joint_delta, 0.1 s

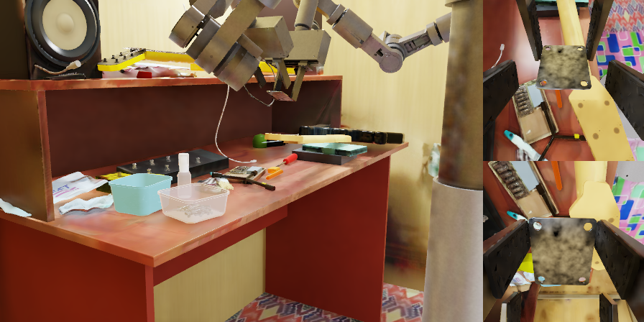R joints 156 -97 -120 -68 50 111 138, 476 1 224, 1 40 -92, -100 0 -2, 50. L joints -133 -82 145 -106 -57 84 17, 477 50 259, 1 -62 -79, -100 -1 -1, 69. Camera -222 1051 285, 62 -77 -19, -78 -63 0

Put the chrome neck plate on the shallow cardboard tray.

R500500500500500500500460 L500500500500500500500499
